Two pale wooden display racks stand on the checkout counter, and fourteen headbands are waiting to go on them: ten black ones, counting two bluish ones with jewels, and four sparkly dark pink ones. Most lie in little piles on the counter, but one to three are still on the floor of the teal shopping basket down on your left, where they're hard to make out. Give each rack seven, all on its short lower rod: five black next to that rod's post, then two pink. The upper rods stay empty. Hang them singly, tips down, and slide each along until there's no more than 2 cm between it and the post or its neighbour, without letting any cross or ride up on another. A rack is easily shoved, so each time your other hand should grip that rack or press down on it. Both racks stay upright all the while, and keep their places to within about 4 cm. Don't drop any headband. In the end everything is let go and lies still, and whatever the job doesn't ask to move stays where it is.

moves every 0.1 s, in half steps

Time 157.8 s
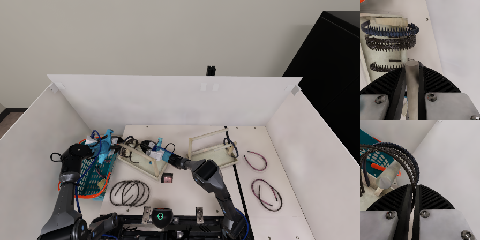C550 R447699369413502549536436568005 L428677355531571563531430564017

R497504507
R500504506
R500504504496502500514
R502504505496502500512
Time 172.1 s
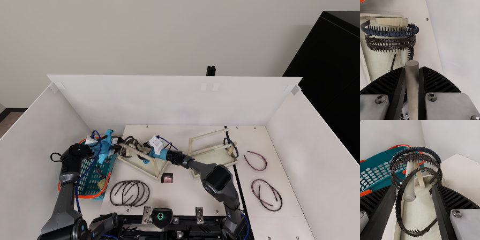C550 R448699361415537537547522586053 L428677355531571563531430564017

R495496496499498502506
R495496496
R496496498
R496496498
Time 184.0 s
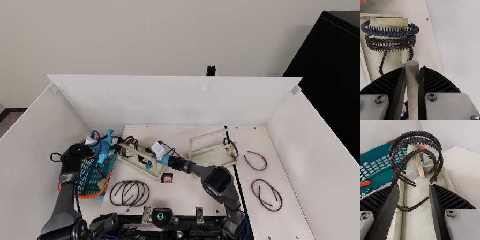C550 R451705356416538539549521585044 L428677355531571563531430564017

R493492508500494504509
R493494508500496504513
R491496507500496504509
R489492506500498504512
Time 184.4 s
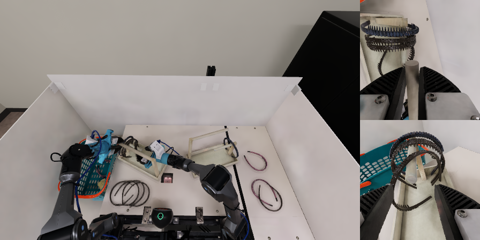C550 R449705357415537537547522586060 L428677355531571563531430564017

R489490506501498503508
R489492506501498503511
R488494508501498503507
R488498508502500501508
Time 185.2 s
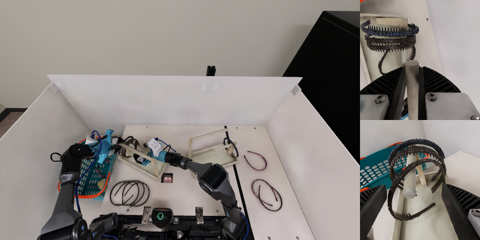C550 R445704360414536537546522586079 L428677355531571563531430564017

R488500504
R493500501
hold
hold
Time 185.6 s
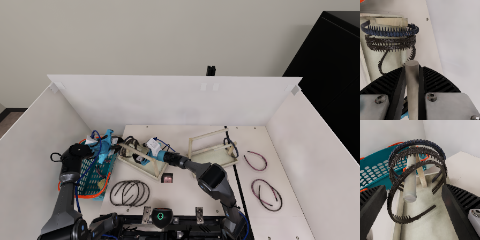C550 R444704361414536536546522586079 L428677355531571563531430564017

hold
R502496496506498500511
R502490494511498500511
R507484492514498502506
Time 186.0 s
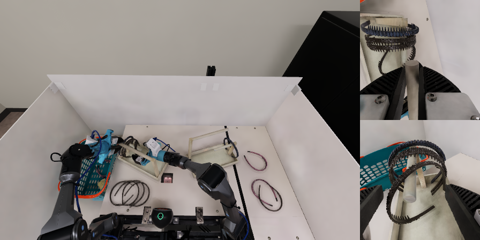C550 R444704361414536537545518587089 L428677355531571563531430564017

R515480489514500502500
R519474486516500502500
R521468485518500503500
R519472486520500504481
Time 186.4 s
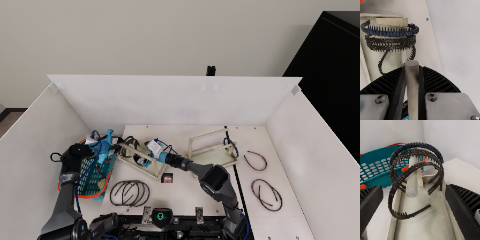C550 R447702359415534540546510588086 L428677355531571563531430564017

R517476490522500505481
R512482492520500504471
R509488495517500500480
R504490495510500502482
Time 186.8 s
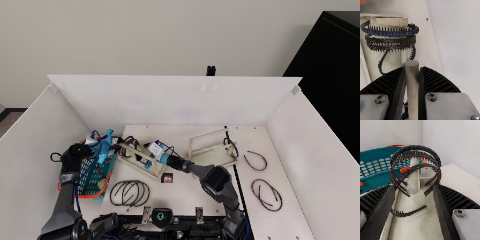C550 R449701359415530543546501589052 L428677355531571563531430564017

R502490496506500502490
R499490497503500503495
R496490500
R493490501
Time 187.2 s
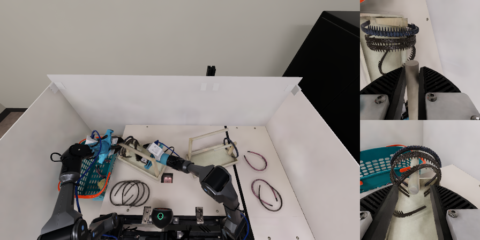C550 R448701358415530543545500589045 L428677355531571563531430564017

R490490504
R487490505
R489494506
R491496507
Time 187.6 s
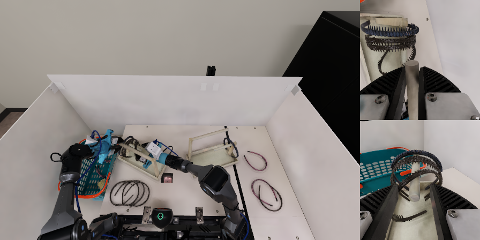C550 R446699359414529543545499589045 L428677355531571563531430564017

R491496507
R491496507
R490496504
R490498504
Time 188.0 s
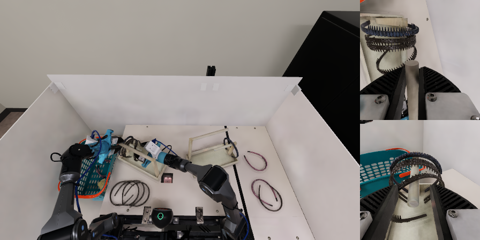C550 R445699360415528544545499589045 L428677355531571563531430564017

R490498504
R490498504
R490496504
R490496504
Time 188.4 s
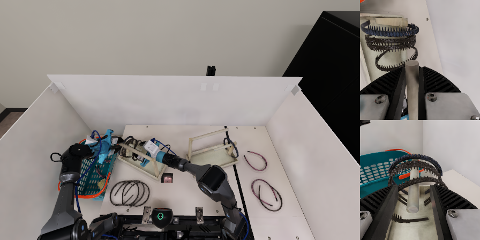C550 R443698361415528544546500589045 L428677355531571563531430564017

R490498504
R490498504
R490500504
R493500501
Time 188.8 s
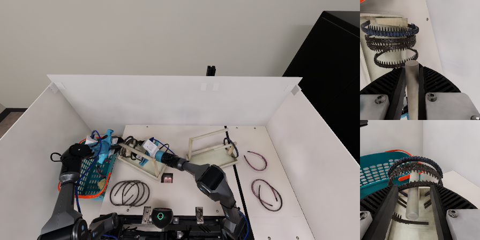C550 R441698362415528544546500589045 L428677355531571563531430564017

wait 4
R505496498
R508492497502500501500
R514488497504498500500
R519482497506498500500
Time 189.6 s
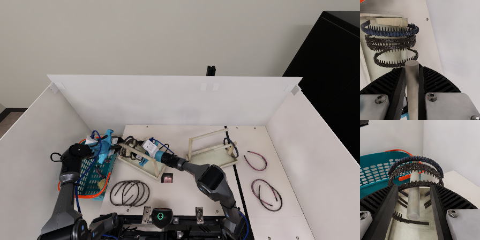C550 R442698362415529543545499589045 L428677355531571563531430564017

R524474499509498499491
R527466507509500499491
R526470515511500500487
R526478521513498499491
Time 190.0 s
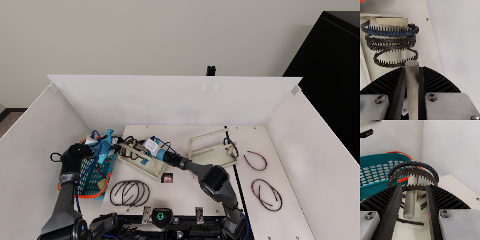C550 R444694363415528544545495589031 L428677355531571563531430564017

R525488523516498498490
R522490524518498499494
R517494522520498498495
R514502523520498498500
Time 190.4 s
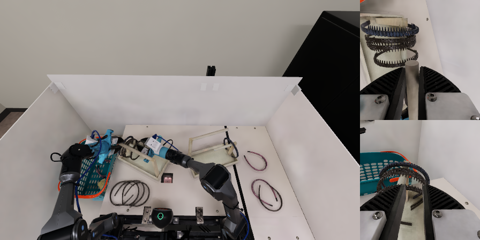C550 R447693366415525545543486589022 L428677355531571563531430564017

R512510522521498496500
R512512524520498498500
R514514525521500496500
R515520528519500495500
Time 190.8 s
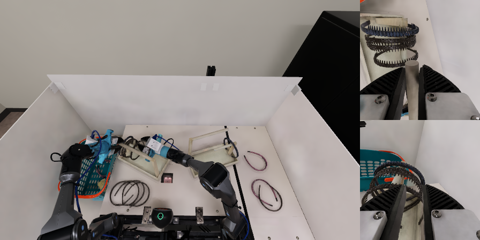C550 R447693368413520546540475588022 L428677355531571563531430564017

R515528526520502493500
R515536526518502492500
R514544523519502490500
R512544518516502492500
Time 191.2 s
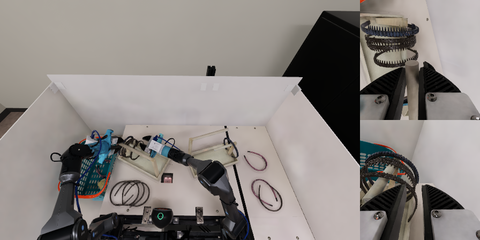C550 R449697372414519548539464585021 L428677355530571563531430564017

R507528514517500496500
R505516509518498499500
R504506506513500501500
R506504507510500502500
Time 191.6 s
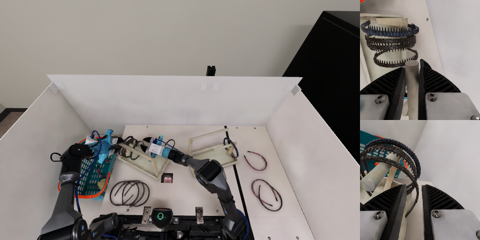C550 R448701372414518547536455582021 L428677355530571563531430564017

R507504509510502502500
R507506509510502502500
R509508510511502500500
R507504509508502501500
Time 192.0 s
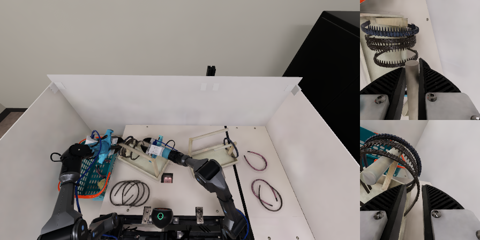C550 R448703373414517548535451580021 L428677355530571563531430564017

R508498507
R508494507
R508492507
R508492507
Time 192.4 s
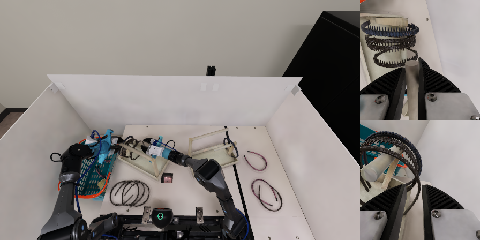C550 R448703373414516548534450579021 L428677355530571563531430564017

R508492507
R509496506
R505498504
hold
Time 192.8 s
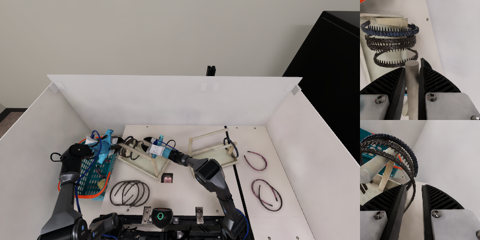C550 R449702374414514549536450579021 L428677355530571563531430564017

R503504499
R501504498
hold
hold
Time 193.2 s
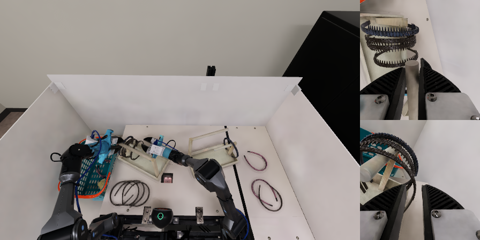C550 R449702374414514549536450579021 L428677355530571563531430564017

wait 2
R497502501
R495502502
R495502502
R492500503
R491496505
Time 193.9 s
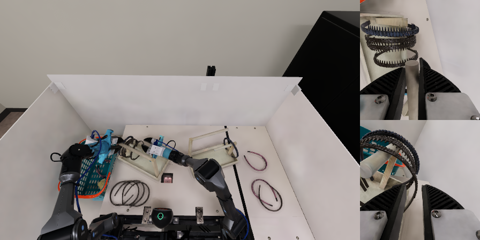C550 R449703374414515549536451579021 L428677355530571563531430564017

R491494505
R493492508
R493494508500502500500
R491494507
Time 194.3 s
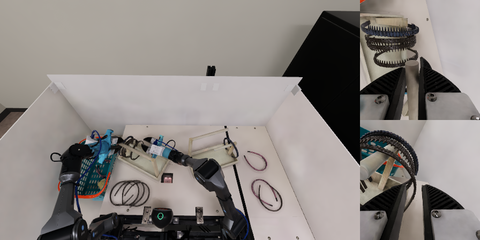C550 R449703374414514549537451579021 L428677355530571563531430564017

R491496505
R490498504
R490500503
R490500503
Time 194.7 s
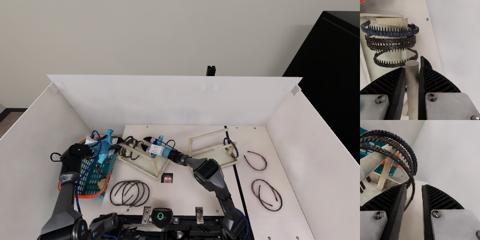C550 R448703375414515550537451579021 L428677355530571563531430564017

R490498503
R490498503
R490496503
R490498503
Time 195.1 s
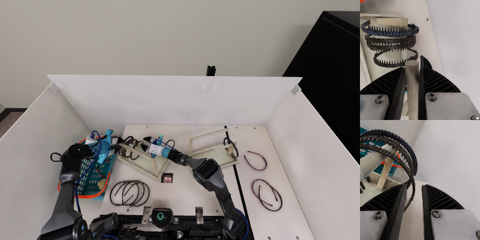C550 R448703375414515550537451579021 L428677355530571563531430564017

R490498503
R490498503
R490498503499500497500
R490498503
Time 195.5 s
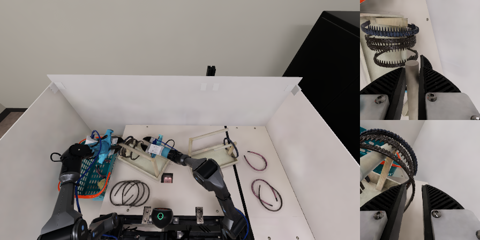C550 R447703376415515550537450579021 L428677355530571563531430564017

R490498503
R490498503
R491498501
R494500500
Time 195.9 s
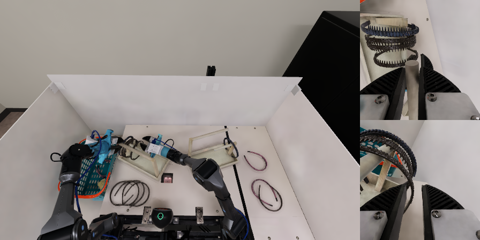C550 R447703376415515550537451579021 L428677355530571563531430564017

R496502500
R496502500
R496500500
hold
